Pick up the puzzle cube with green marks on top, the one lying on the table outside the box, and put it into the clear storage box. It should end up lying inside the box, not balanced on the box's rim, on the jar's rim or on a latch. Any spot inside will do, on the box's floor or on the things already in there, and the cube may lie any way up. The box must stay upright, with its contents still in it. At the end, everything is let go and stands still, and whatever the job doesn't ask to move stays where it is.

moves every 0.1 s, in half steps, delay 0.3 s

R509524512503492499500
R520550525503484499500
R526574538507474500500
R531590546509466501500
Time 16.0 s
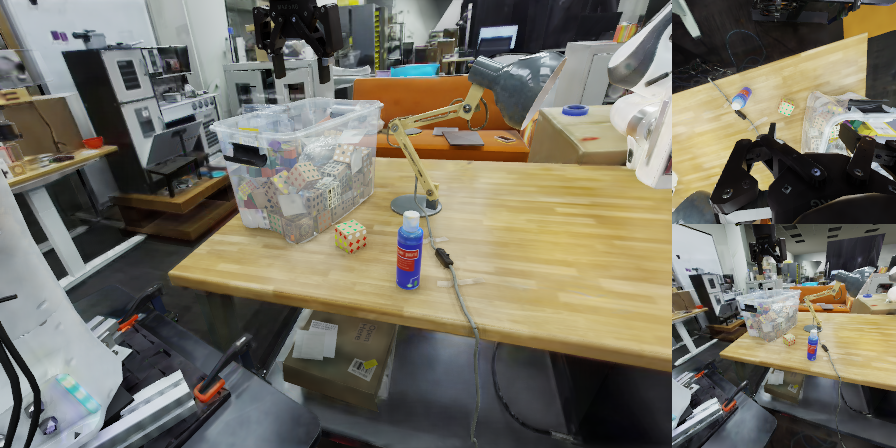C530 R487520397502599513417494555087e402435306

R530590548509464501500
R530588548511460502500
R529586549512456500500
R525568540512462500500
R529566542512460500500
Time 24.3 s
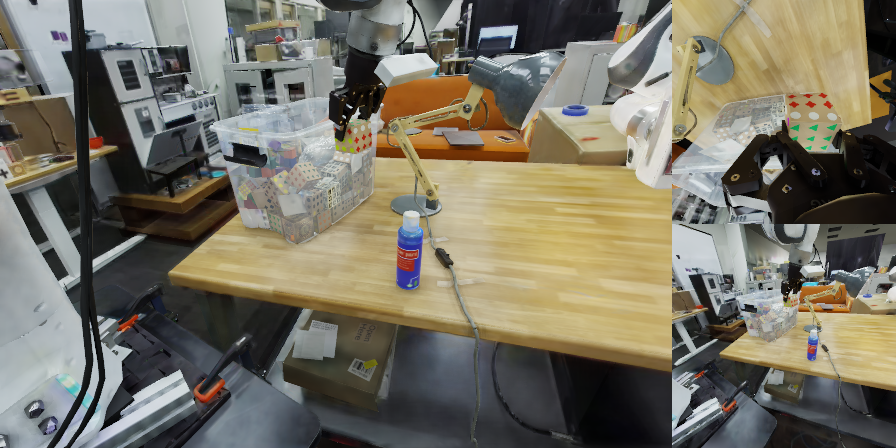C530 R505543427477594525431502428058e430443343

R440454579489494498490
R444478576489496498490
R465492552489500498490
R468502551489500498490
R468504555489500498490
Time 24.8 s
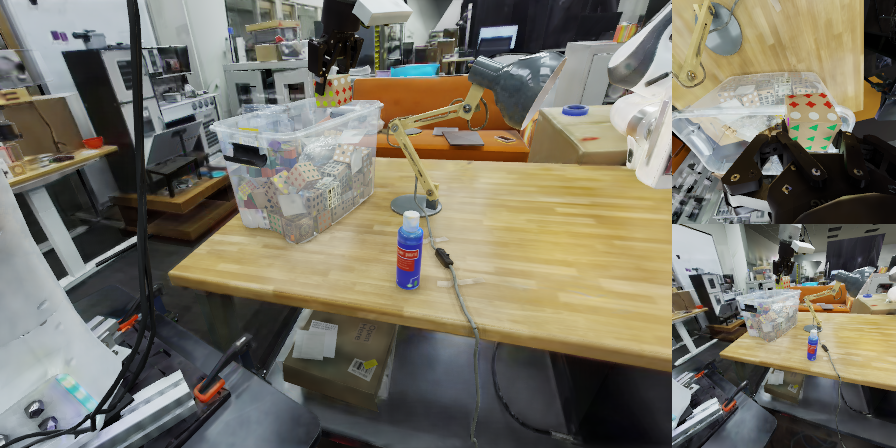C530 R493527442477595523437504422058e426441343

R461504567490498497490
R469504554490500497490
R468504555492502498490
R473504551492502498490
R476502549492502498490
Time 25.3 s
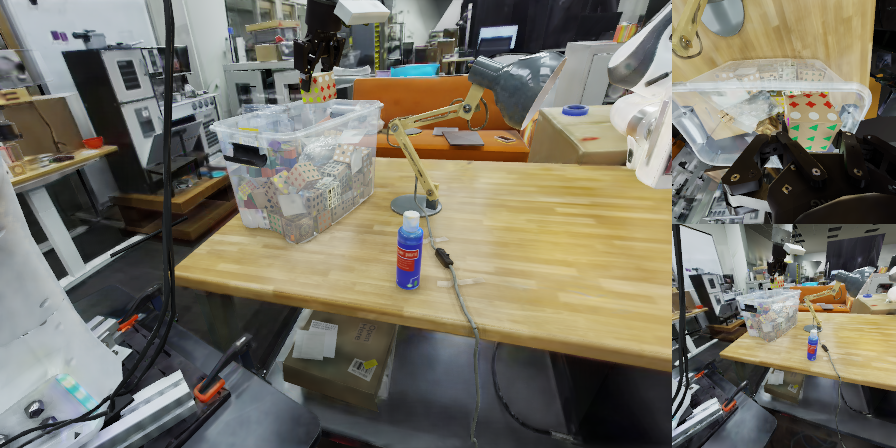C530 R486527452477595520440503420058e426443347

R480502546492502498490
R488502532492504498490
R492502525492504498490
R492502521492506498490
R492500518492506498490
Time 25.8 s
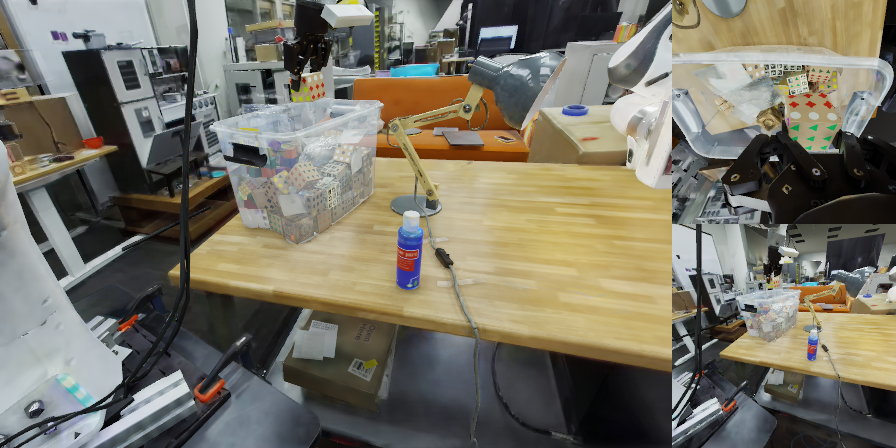C530 R480528461477595520442503418058e426445352

R490500517492504498490
R490500517492504498490
R490500517492504498490
R491502516492504498490
R493502512492506498490
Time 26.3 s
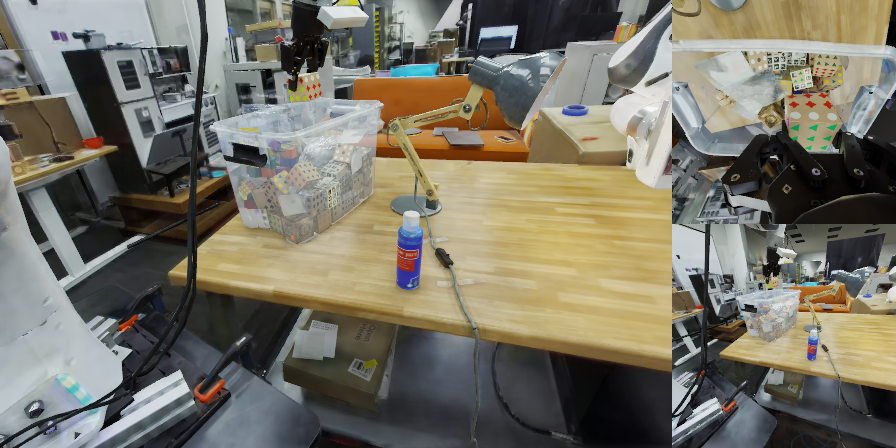C530 R478528465477595520443503418058e426446354

R498500508492506498490
R501500503492506498490
R502500501492506498490
R501500498492506498490
R501500498492506498490
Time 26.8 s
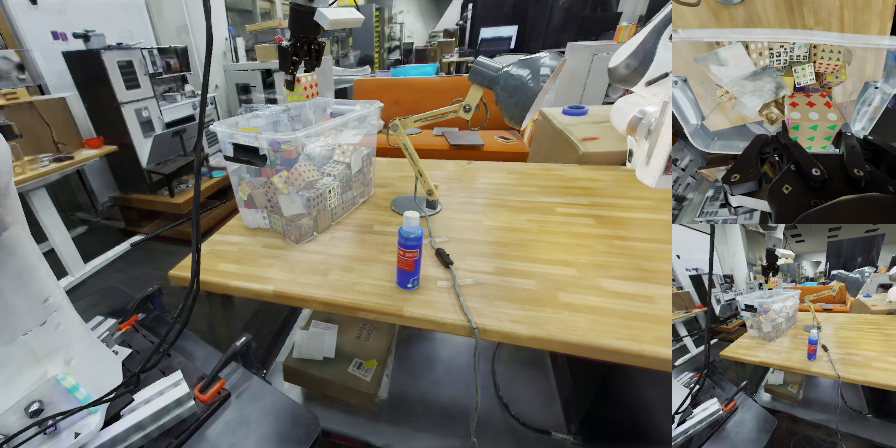C530 R477529467477595519443503418058e426447355

R500500500494504499490
hold
hold
R504500498
hold
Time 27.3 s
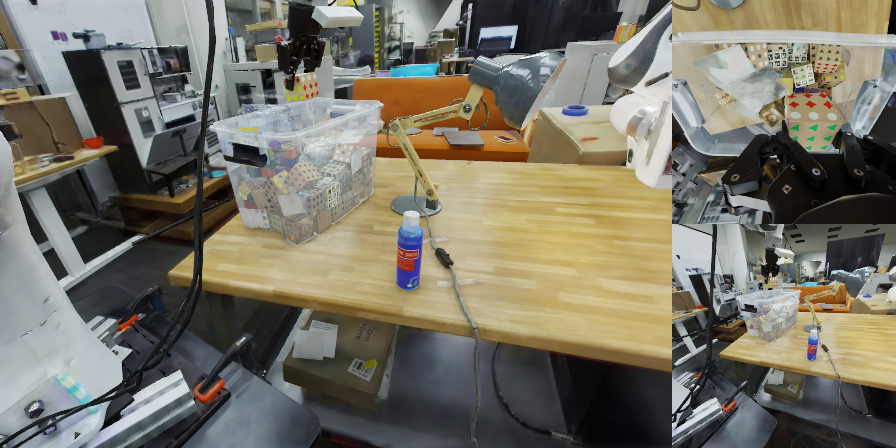C530 R477528467478596517441501419058e426447356

hold
hold
hold
hold
R496526500
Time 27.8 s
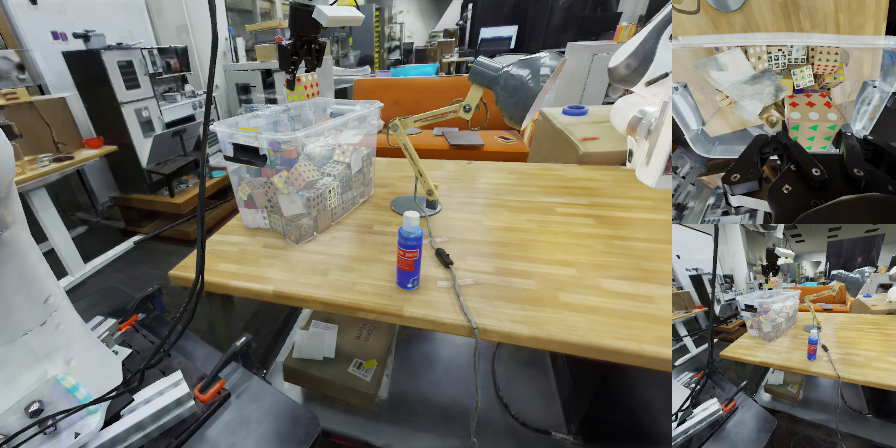C530 R477529467478596516441500419058e427448357

R496552500
R495580501
R494600503
R494600503
R491600504
R491598504507496500490
R488588505507496500490
R488590505508498502490
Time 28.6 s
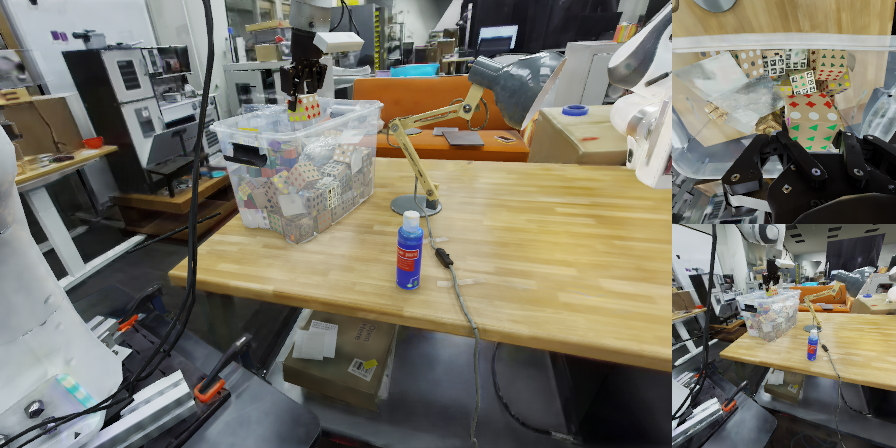C530 R477546467479597514440498420058e428451361

R487592506508498502490
R490568506508498502490
R490560506508498502490
R490552506510498503490
R490544506511498502490
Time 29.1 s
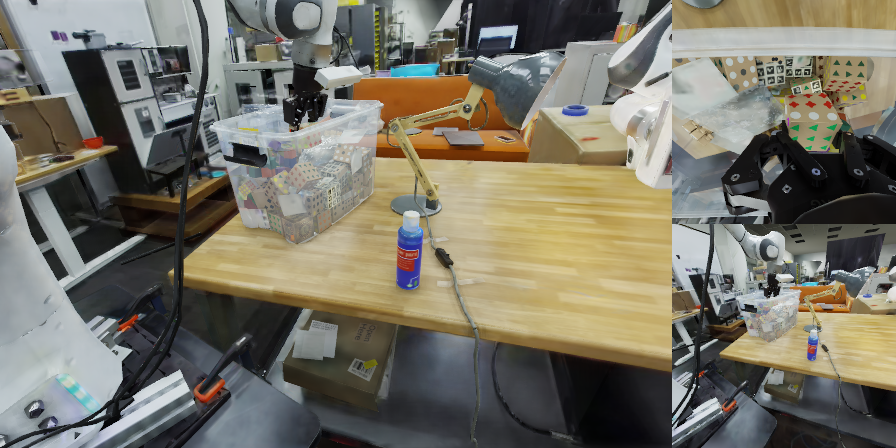C530 R476562467479597513440498420058e429454364

R490540506511498502490
R491530504508498502490
R492520502508498502490
R494512503508498502530
R495506504508498502530
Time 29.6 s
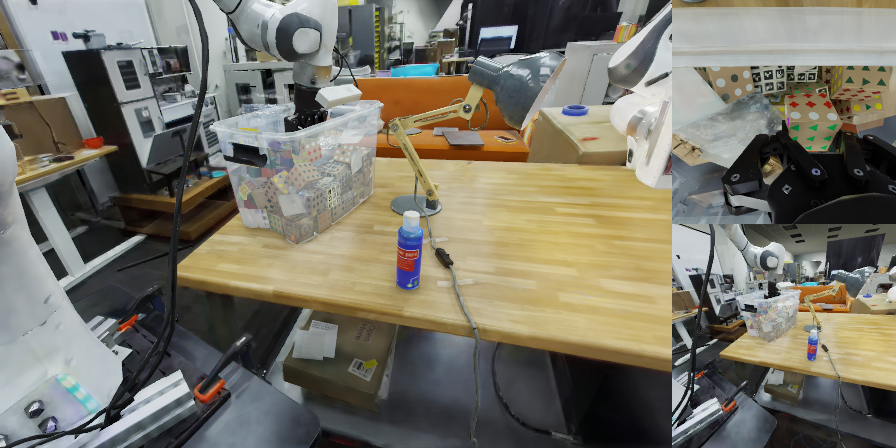C530 R475570467479597513440498420058e430456367

R495504504508498502530
R495502504508498502522
R494502503508498502513
R494502503508498502505
R495504501508498502500
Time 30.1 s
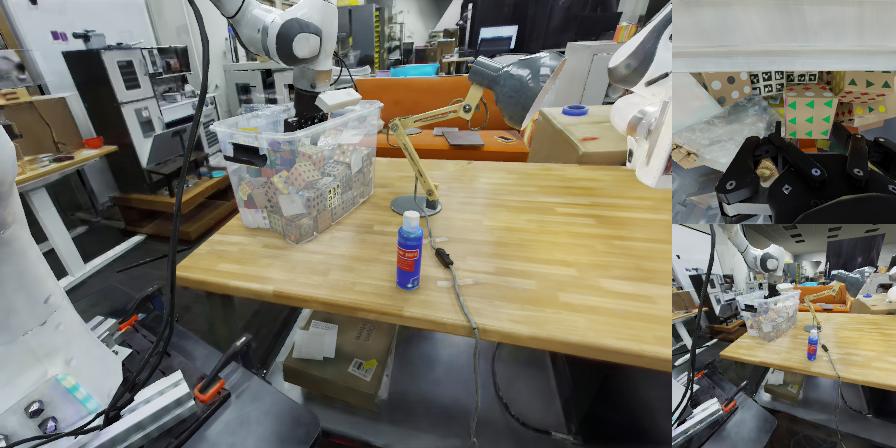C530 R475570467479597513440498420085e430456367

R497504498
R499500495
R499498495
R498494496
R497492498
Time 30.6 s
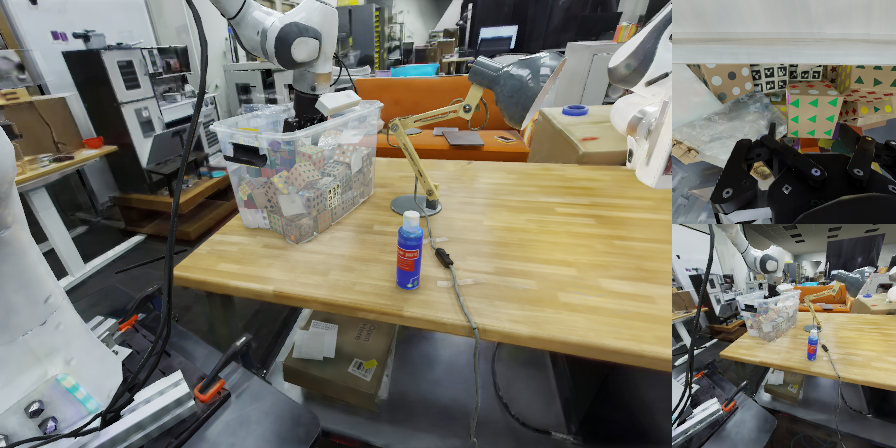C530 R475572468478596516441500419087e430456367

R497494498
R499464497
R502436497
R504396493
R504366489
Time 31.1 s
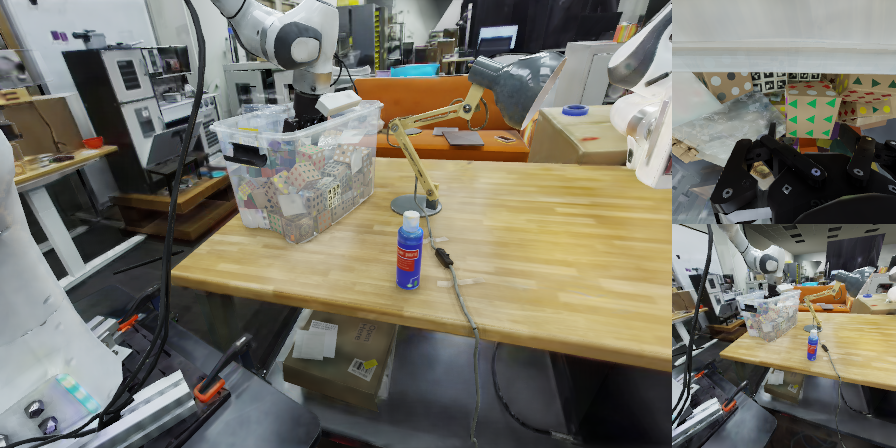C530 R475570468478596517441501419087e430455365

R508356486
R513358486492502498500
R515382486490504497500
R516404488490504497500
R517444491489506498500
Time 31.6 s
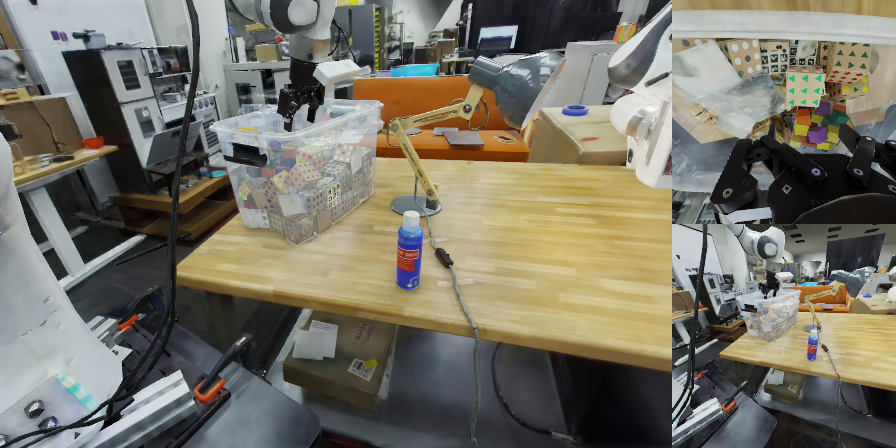C530 R474548468477595520443504418087e428450359

R516476493489506498500
R515498495489506498500
R515508495489504498500
R514508496489504498500
R514508496489504498500
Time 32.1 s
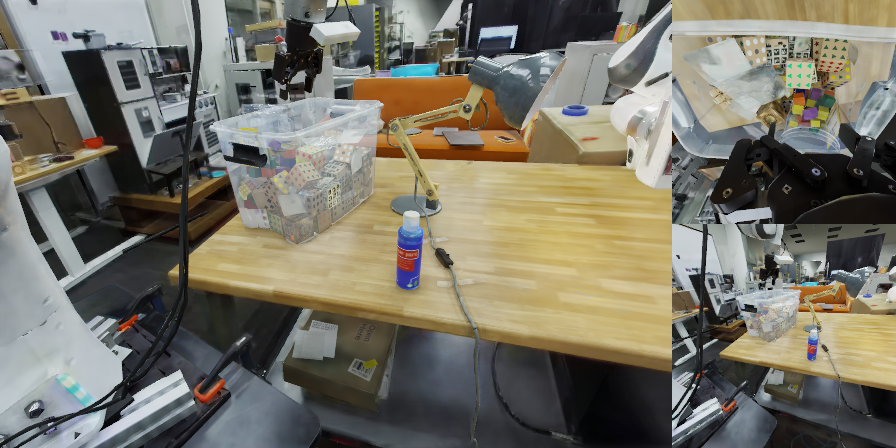C530 R474535467477595521443504418087e426446355

R513506501490504497500
R511504504495502497500
R508504507
R501502505
hold
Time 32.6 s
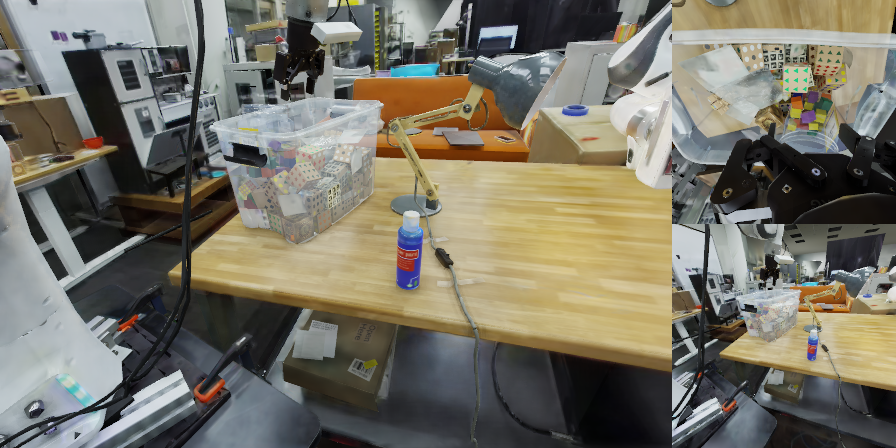C530 R476536466478596517441501419087e426447356

hold
hold
hold
hold
hold
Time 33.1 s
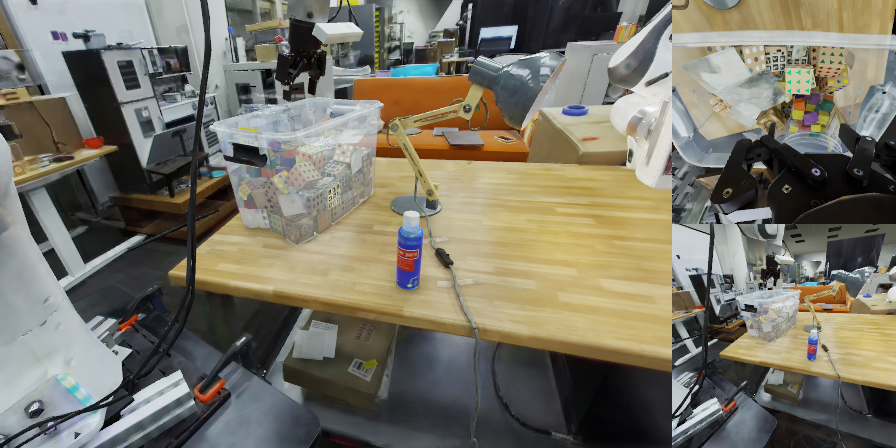C530 R476536467478596517441501419087e427448357

hold
hold
hold
hold
hold
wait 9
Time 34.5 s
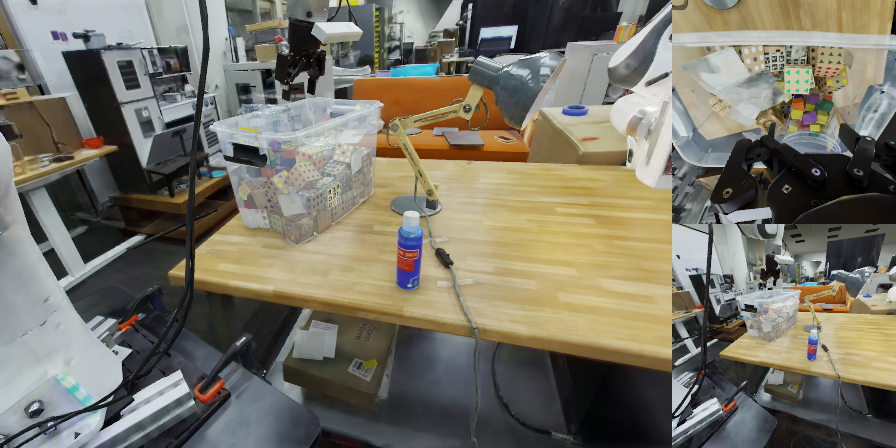C530 R476536466478596517441501419087e427448356

done
